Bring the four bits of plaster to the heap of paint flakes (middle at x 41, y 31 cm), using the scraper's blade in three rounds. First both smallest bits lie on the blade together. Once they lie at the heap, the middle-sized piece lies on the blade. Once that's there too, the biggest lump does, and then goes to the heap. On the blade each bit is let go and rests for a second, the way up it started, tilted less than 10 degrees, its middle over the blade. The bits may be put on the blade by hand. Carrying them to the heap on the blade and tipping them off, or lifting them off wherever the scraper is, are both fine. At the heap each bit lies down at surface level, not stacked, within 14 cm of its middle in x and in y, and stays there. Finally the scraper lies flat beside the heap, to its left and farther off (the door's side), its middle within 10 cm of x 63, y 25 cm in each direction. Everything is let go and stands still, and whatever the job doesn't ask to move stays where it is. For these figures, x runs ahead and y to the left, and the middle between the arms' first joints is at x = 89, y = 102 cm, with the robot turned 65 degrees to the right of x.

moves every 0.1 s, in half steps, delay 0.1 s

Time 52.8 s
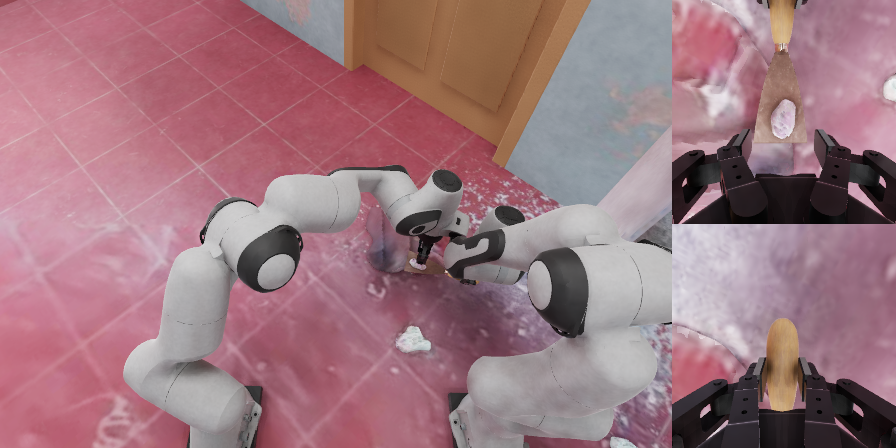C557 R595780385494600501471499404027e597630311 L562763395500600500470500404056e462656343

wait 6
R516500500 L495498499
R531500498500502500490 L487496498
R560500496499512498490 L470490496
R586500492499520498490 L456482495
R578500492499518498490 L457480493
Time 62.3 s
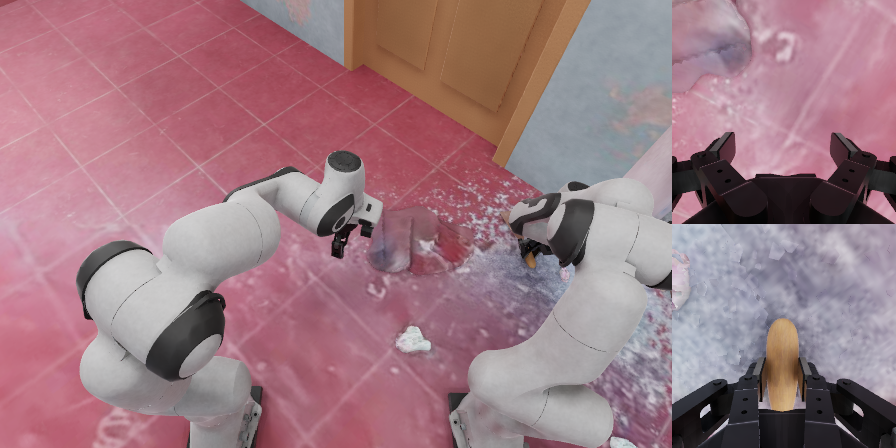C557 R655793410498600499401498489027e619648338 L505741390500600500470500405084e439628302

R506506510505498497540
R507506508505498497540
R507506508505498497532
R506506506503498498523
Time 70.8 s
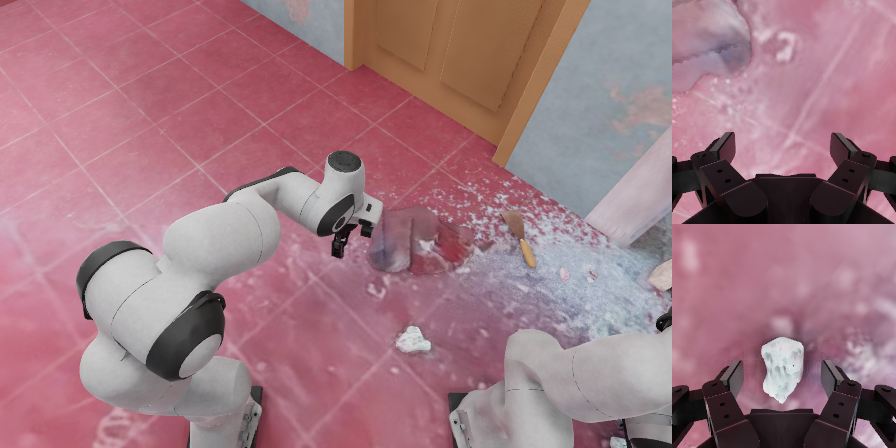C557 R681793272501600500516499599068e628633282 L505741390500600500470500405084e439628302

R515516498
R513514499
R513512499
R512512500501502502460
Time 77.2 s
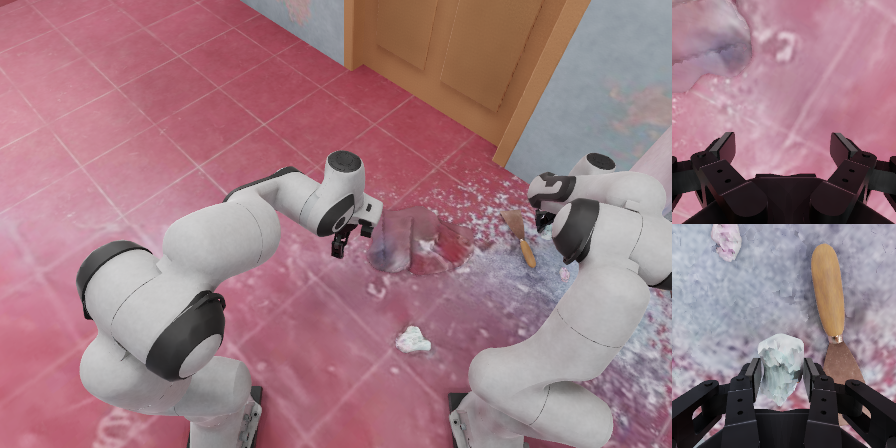C557 R662783433501600501400501504037e622653342 L505741390500600500470500405084e439628302

R418530593498466504490e478552554
R470522552499480503490e497538534
R508518526500488504490
R520514511500494504490
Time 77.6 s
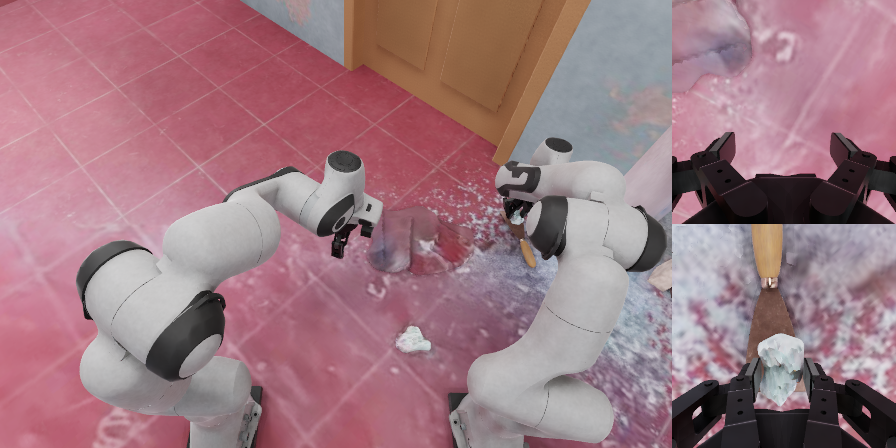C557 R649785443501600500400501491037e617658349 L505741390500600500470500405084e439628302

R519510510500496504490
R510510510
R506510510500496504490
R502510511
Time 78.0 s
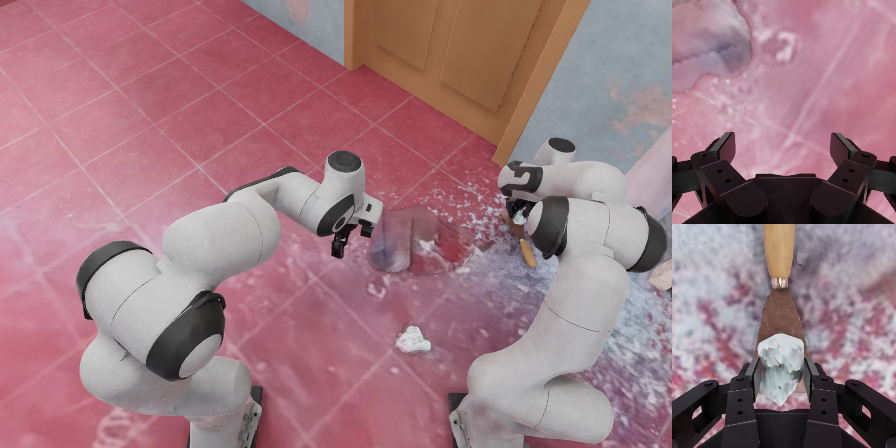C557 R652785443501600500401501490037e617659349 L505741390500600500470500405084e439628302

R499510510
R497506506
R496502505
R497498502
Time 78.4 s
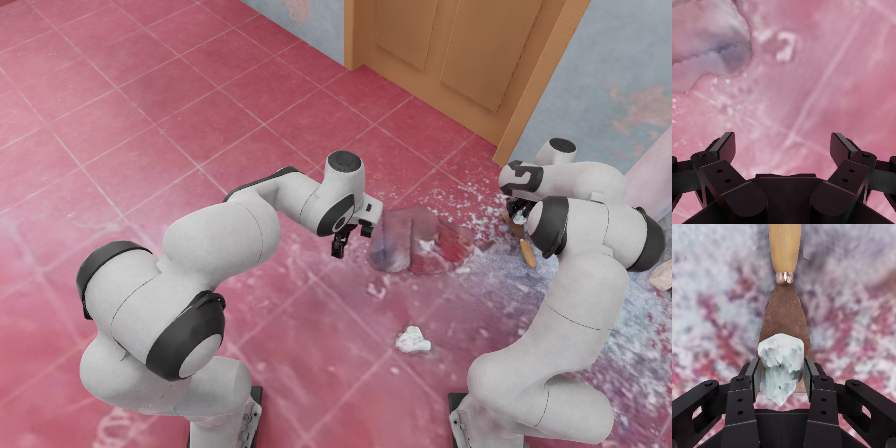C557 R652787444500600500401500489037e618660350 L505741390500600500470500405084e439628302

R497496499
R497496499
R498498497
R498498497
R500498496
R500498496
R500498496
R500498496
R500498496
R500510496
R498520497
R498526497
R499526498
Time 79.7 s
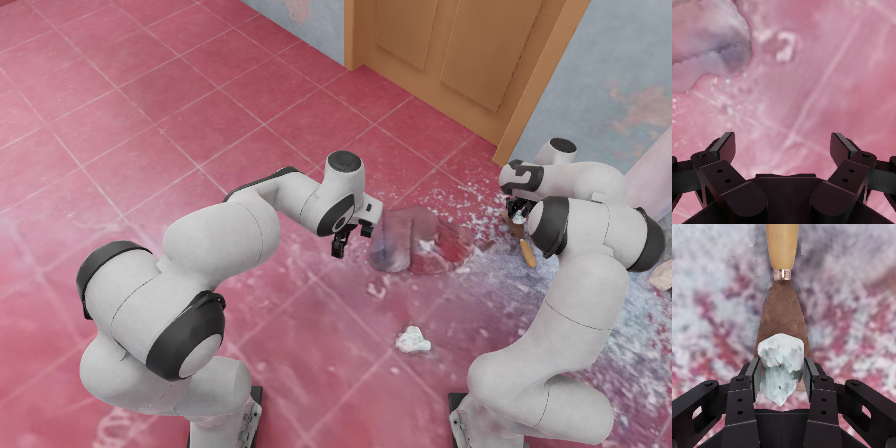C557 R651787444499600500401499489037e619661350 L505741390500600500470500405084e439628302

R500528500
R502528503
R503528505
R502524508
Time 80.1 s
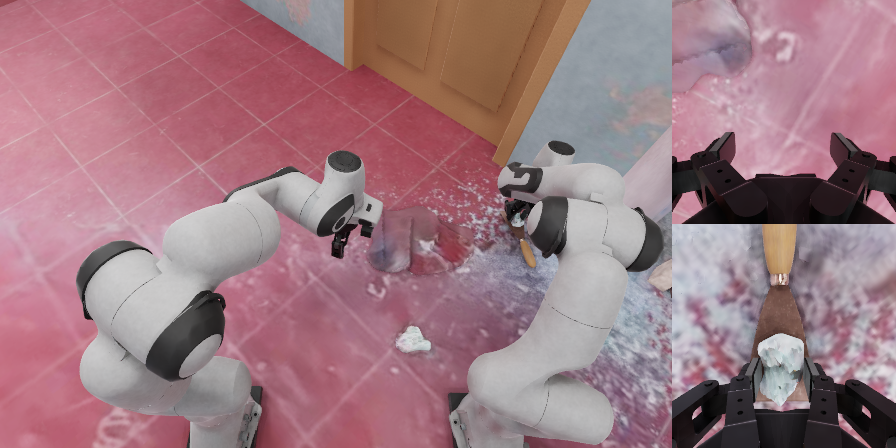C557 R651790443499600498401498489037e619662351 L505741390500600500470500405084e439628302

R504522511
R505522513
R506520515505500497490
R506520515505500497490
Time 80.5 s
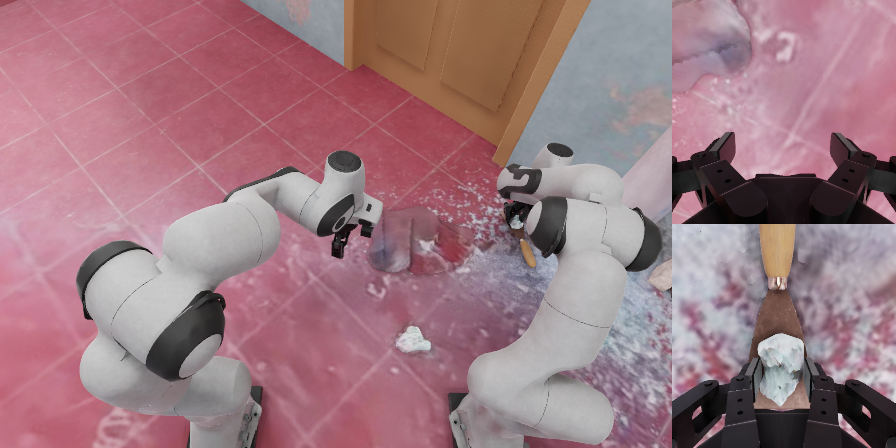C557 R651792442498600498401498489037e619663351 L505741390500600500470500405084e439628302

R506516515505500497490
R506514518505500497490
R506512518507500496490
R506512518507500496490
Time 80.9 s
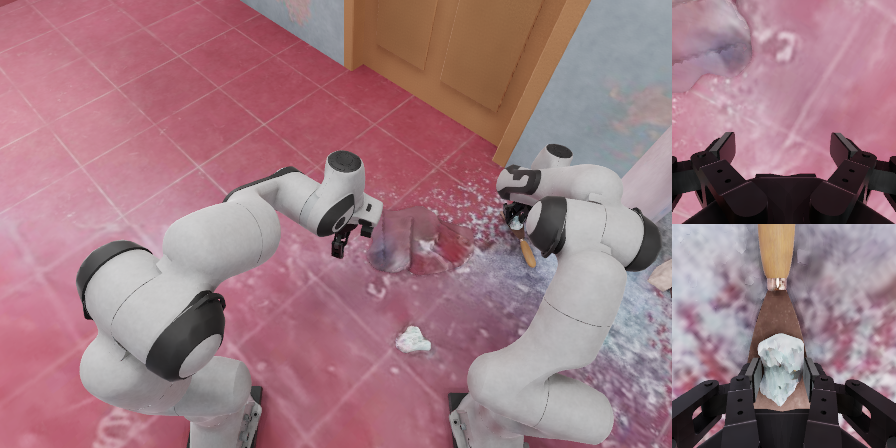C557 R651793442498600498401498489037e619663352 L505741390500600500470500405084e439628302

R505510513505500497529
R503508510502500499529
R503504505502500499529
R502502503502500499521
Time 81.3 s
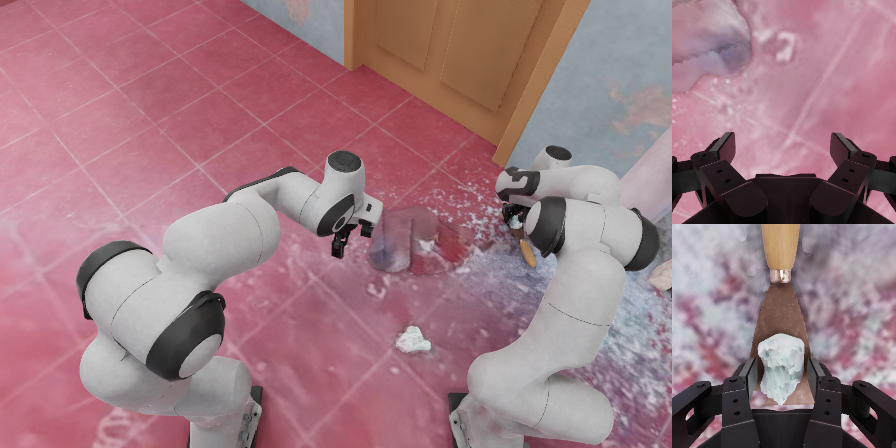C557 R651794444499600500401499489054e619664352 L505741390500600500470500405084e439628302

R501500502500500500512
hold
hold
hold
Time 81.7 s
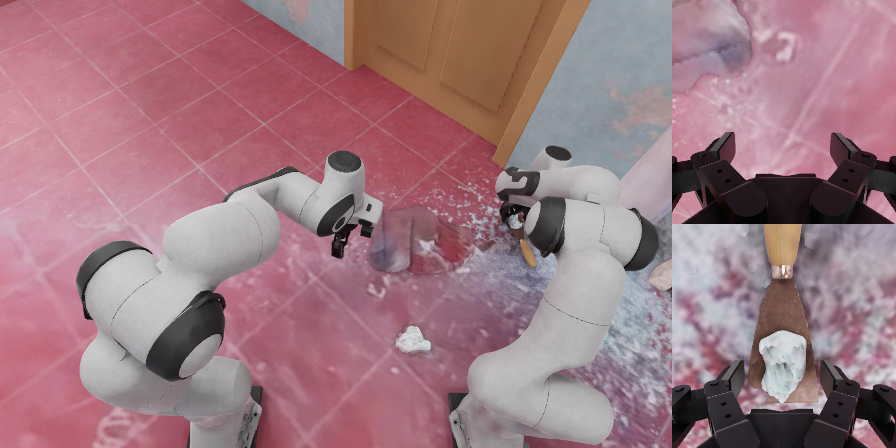C557 R651794444499600500401499489066e619664353 L505741390500600500470500405084e439628302

hold
hold
hold
hold
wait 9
